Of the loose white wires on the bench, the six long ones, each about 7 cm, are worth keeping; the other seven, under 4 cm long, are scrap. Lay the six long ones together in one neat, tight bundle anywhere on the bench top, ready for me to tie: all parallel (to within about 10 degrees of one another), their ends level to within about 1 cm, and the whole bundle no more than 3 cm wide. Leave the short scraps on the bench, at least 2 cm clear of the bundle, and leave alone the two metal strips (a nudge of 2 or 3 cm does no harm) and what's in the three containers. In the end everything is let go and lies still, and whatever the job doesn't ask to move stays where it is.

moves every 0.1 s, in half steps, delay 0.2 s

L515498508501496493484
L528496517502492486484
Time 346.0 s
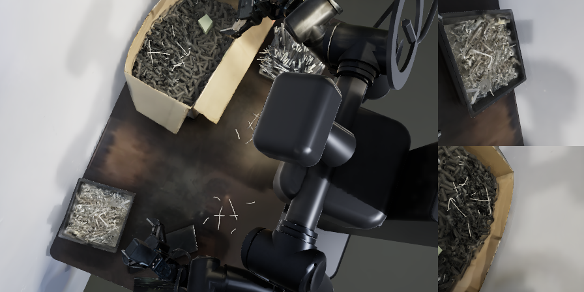C581 R501780386419558510514502599107e600775334 L435814235438560551562499578107e552772197

L547494528505494478473e501494488
L560494533506498471482e495494480
L548494521500500478489
L547494524503506479482
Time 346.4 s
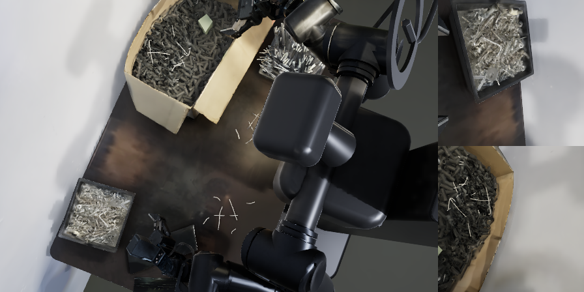C581 R501780386419558510514502599107e600775334 L445814240446568550558487581078e552772197

L560498527504514471484
L539498517502510481489e478494473
L534500515501514484482e472490465
L552508511499522476484
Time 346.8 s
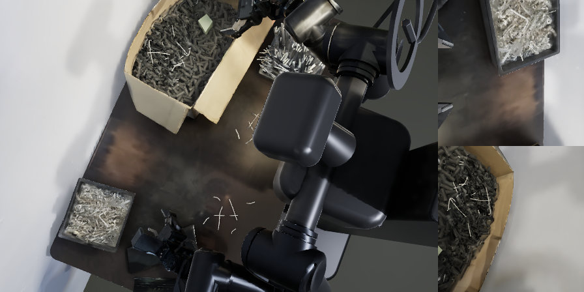C581 R501780386419558510514502599107e600775334 L454814244460574554559476577062e550771194

L559510512497528475474
L557510513495530476482
L556514511491532477489
L554516510489532481500
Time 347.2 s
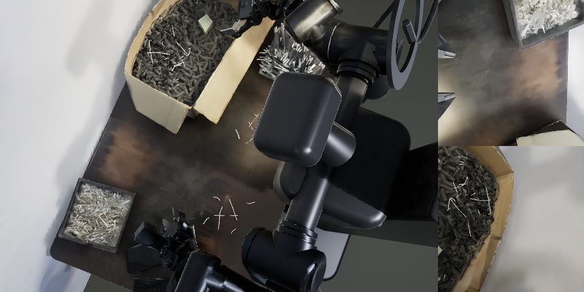C581 R501780386419558510514502599107e600775334 L465816247482580558566466567037e542769186

L555518509485532483500
L557520508484534485500
L555524504481534489500
L555526500477532493500
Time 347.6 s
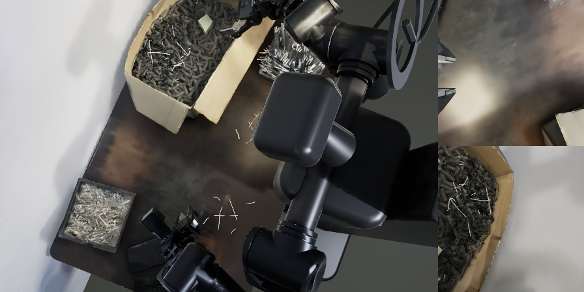C581 R501780386419558510514502599107e600775334 L477819249506585552574461555030e531765179

L547526497475530499500
L547528500477528502500
L545528501478524504500
L543526502478520506500e444490513
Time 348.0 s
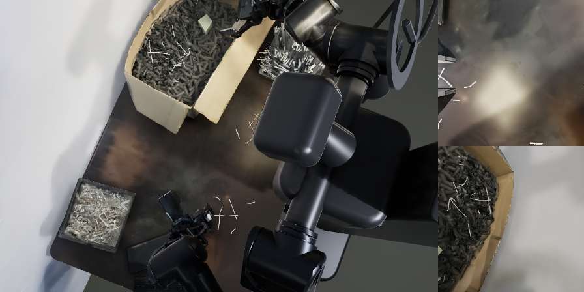C581 R501780386419558510514502599107e600775334 L489825250519591536584466543030e516759173

L537524502480516510500
L535522503483514510500
L537522507486512509500e484512523
L534522506487510511500e489514523
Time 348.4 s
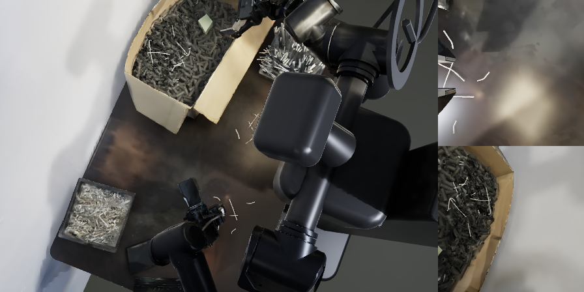C581 R501780386419558510514502599107e600775334 L497830250517597519590477536030e506758176

L529520506487506511500
L529516506489504510500
L520512504494504505500e486500509
L520510504495502504500e477492502
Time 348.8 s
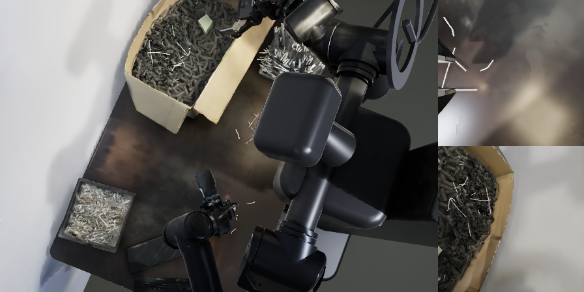C581 R501780386419558510514502599107e600775334 L503834250509599509594488533030e505761180

L509508500493502508500
L513508500494502505500
L510508502e480494505
L510506502497500504500e474488501
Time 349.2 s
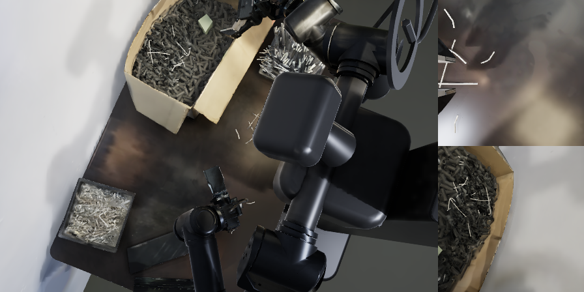C581 R501780386419558510514502599107e600775334 L506835251505600504595494532030e503761182

L506506499495502507500
L510506502495502507500
L511506504495502504500
L508504503e482494504
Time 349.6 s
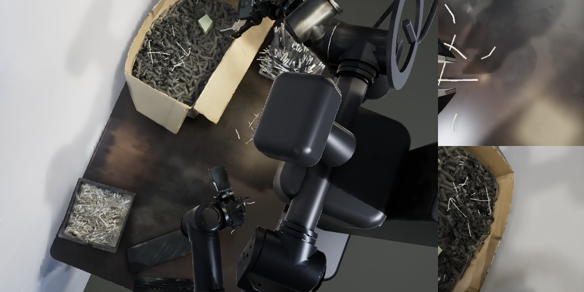C581 R501780386419558510514502599107e600775334 L508837251501600501595499532030e501761183

Le480490501
L495500498
hold
hold
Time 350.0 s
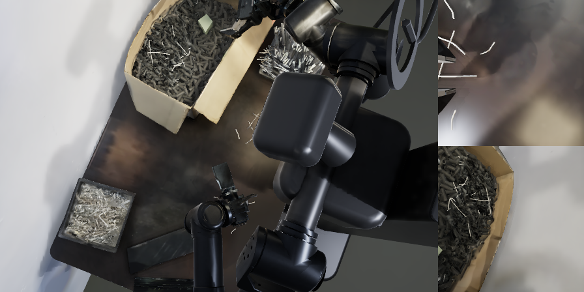C581 R501780386419558510514502599107e600775334 L509837252500600500595500531030e499761184

hold
L500504500500498500489
L503510501501498502489
L504510500500498500493
L509510500e488494499
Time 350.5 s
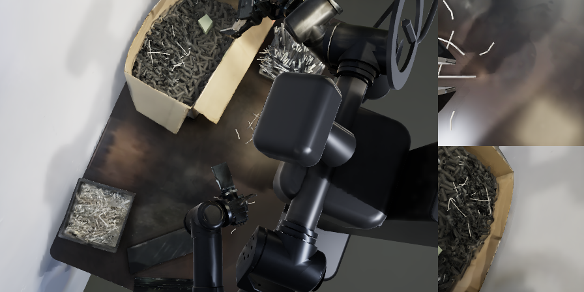C581 R501780386419558510514502599107e600775334 L509838252500600500595500532024e499760184

L507512501e485492501
L499510498
L499510498
L500512500500498500500
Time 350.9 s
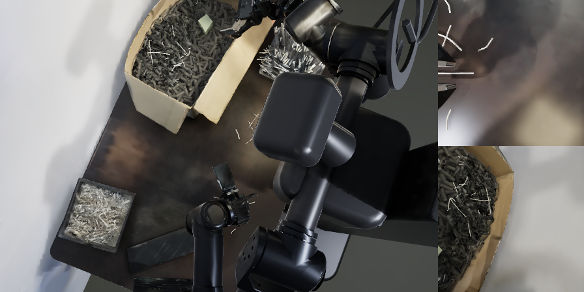C581 R501780386419558510514502599107e600775334 L510840252500600500595500532020e498760184

L501508502
L504506500
L504506500
L504506500e491496500
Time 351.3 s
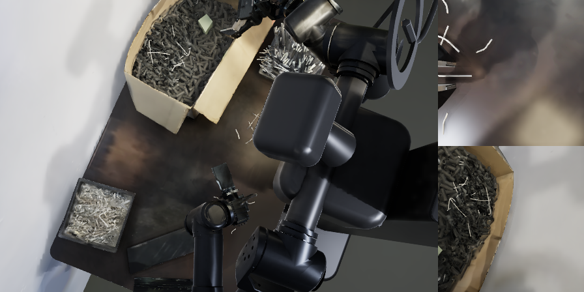C581 R501780386419558510514502599107e600775334 L510842252500600500594500533020e498760184

L503506501e489494501
L499506498
L497506499
L499506498
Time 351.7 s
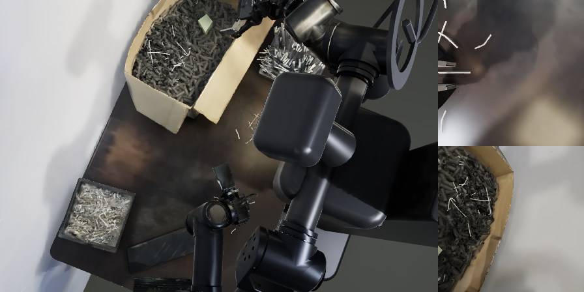C581 R501780386419558510514502599107e600775334 L510843252501600500594499533020e497760185

L500506500
L500506500
L501508502
L501508502
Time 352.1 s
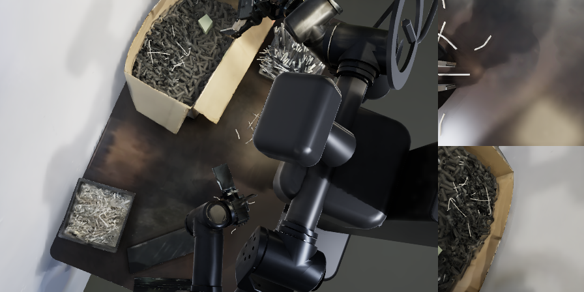C581 R501780386419558510514502599107e600775334 L510844252500600500594500533020e497760185

L503506501
L500500500
hold
L500498500
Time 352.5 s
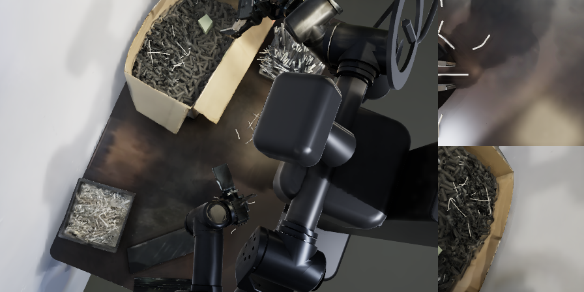C581 R501780386419558510514502599107e600775334 L510844252500600500594500533020e497760185

hold
hold
hold
L500500500500500500489
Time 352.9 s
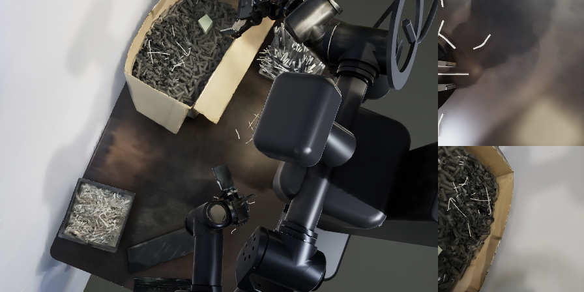C581 R501780386419558510514502599107e600775334 L510844252501600500594499533020e497760185

L500502500501500502489
L500502500501500502489
L502502499500500500495
L502502499499500498493
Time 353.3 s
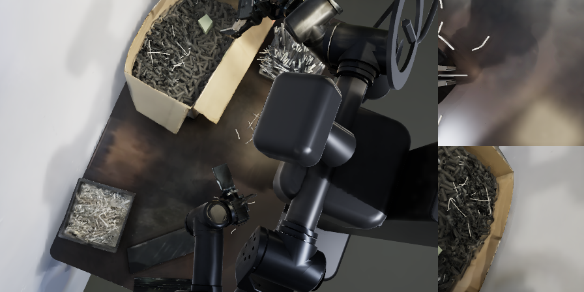C581 R501780386419558510514502599107e600775334 L510844252500600500594500533009e497760185

hold
hold
hold
hold
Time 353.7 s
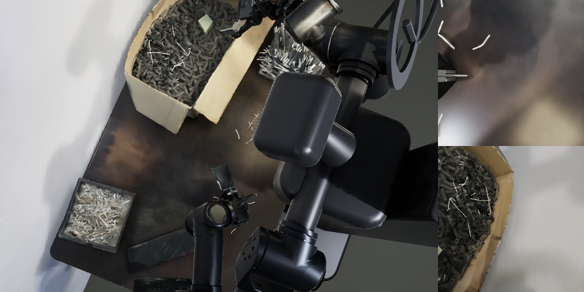C581 R501780386419558510514502599107e600775334 L510844252500600500594500533002e497760185

L499492498
L499484498
L498472501
L496466502
L495478503
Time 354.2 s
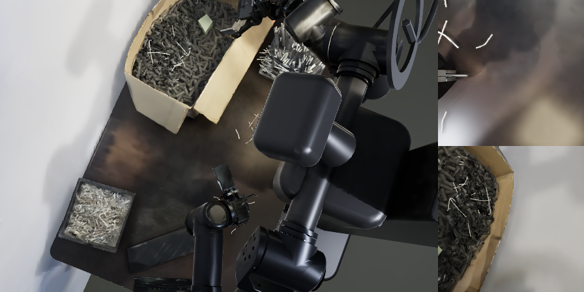C581 R501780386419558510514502599107e600775334 L511842252501600500594499533002e497759184

L494492501
L494498501
L496498500
L496498502
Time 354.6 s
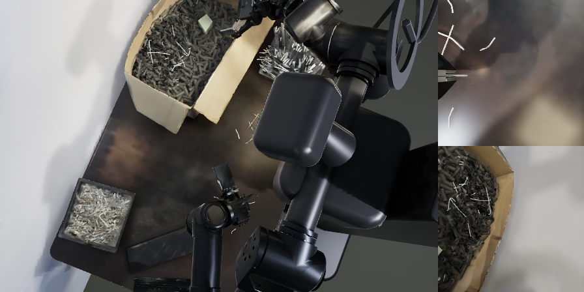C581 R501780386419558510514502599107e600775334 L511839252501600500594499533002e496759184

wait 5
L497492517501492502498
L494482534501482502498
L493488554502476499498
L490496567500476500498
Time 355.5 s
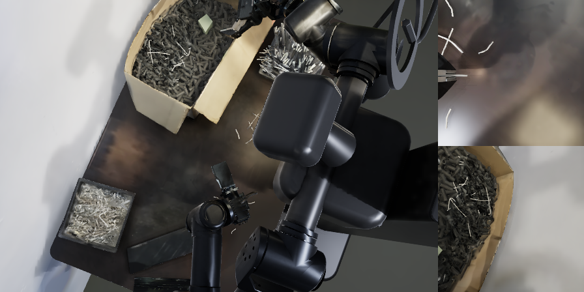C581 R501780386419558510514502599107e600775334 L510837254500600500593500537002e496759185

L488498572500476500498
L489500574502476499498
L486502573500476500498e483516553
L489500574500476500498e479512554
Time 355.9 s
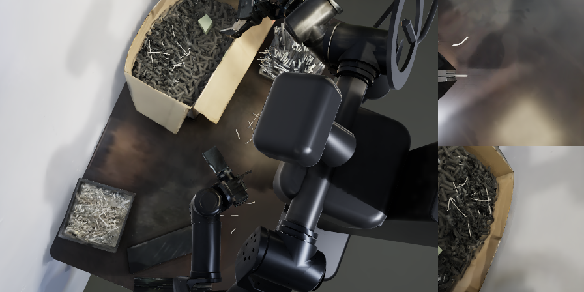C581 R501780386419558510514502599107e600775334 L508836267500600500585500552002e496764193

L490500549501486502498
L493506546500484500498
L493512550500480500498
L495510554502482499498e486504540
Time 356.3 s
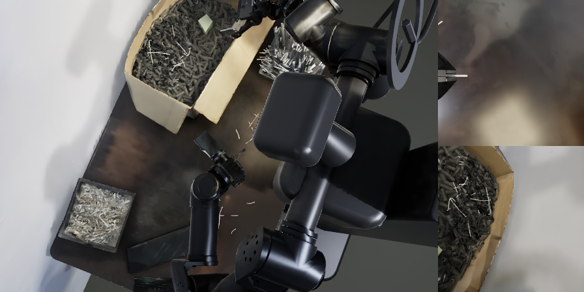C581 R501780386419558510514502599107e600775334 L506836279500600500576500565002e494767202

L495508540500484500498e480496532
L492512530498482501498
L498514523500480500498
L501514515500480500498
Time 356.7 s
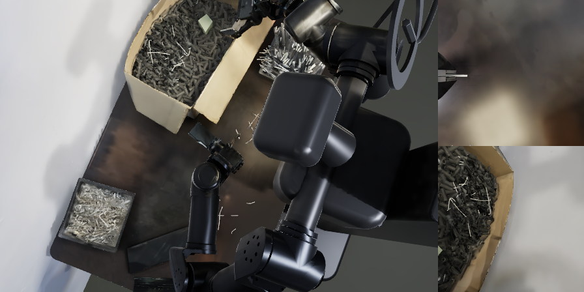C581 R501780386419558510514502599107e600775334 L504838289500600500565500576002e493769209

L504512509499484498498
L503512507499480498498e496498502
L503514505500474500498e498498496
L501512502500478500498
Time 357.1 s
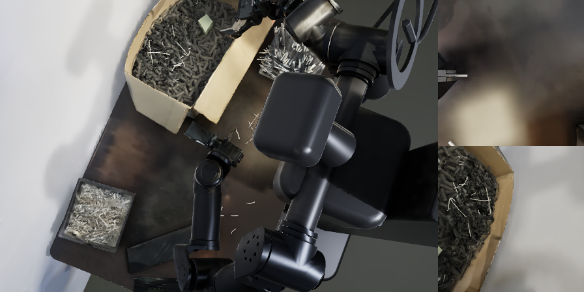C581 R501780386419558510514502599107e600775334 L504841292500600500554500584002e495770210

L504512500500482500498
L504514500499482498498
L506510499501488497498
L504506500e493496499
